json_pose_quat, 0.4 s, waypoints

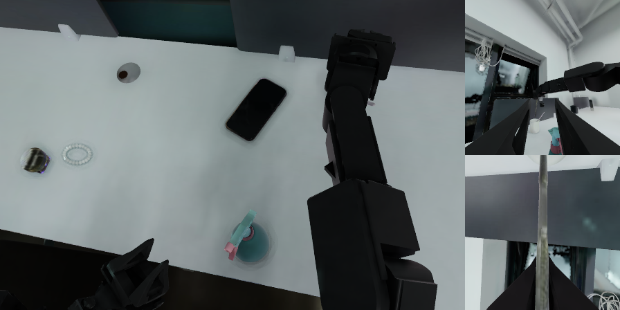R 813 -245 257, 89 -21 -41, 21 98 -5, 9. L 381 71 260, 55 -54 64, -70 -71 0, 39. Camera 326 -126 830, 37 16 -92, 13 -98 -12
{"right": {"position": [0.813, -0.245, 0.257], "rotation": [0.538, 0.075, 0.836, -0.080], "gripper": 0.009}, "left": {"position": [0.381, 0.071, 0.260], "rotation": [0.343, 0.392, -0.159, 0.839], "gripper": 0.039}}

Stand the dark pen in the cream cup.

{"right": {"position": [0.814, -0.233, 0.254], "rotation": [0.537, 0.062, 0.837, -0.085], "gripper": 0.000}, "left": {"gripper": 0.040}}
